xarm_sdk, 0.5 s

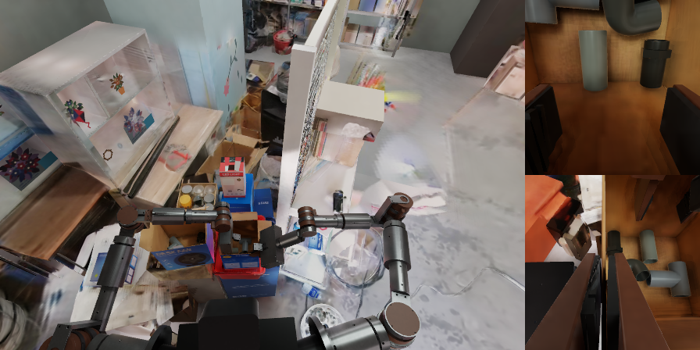R 329 -42 427, 4 71 -71, 100 -3 3, 3. L 403 67 361, -8 1 -100, -100 0 8, 50. Camera -72 -57 1453, 62 -4 -78, -6 -100 0
right.set_servo_cartesian([329.4, -41.8, 427.4, 177.2, -44.9, 90.5])
right.set_gripper_position(36)
left.set_servo_cartesian([402.8, 66.9, 360.7, 175.5, 0.6, -90.1])
left.set_gripper_position(595)

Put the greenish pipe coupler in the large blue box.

right.set_servo_cartesian([327.7, -41.2, 429.8, 176.6, -45.0, 91.4])
right.set_gripper_position(0)
left.set_servo_cartesian([406.3, 70.5, 310.5, 180.0, 0.7, -90.1])
left.set_gripper_position(582)
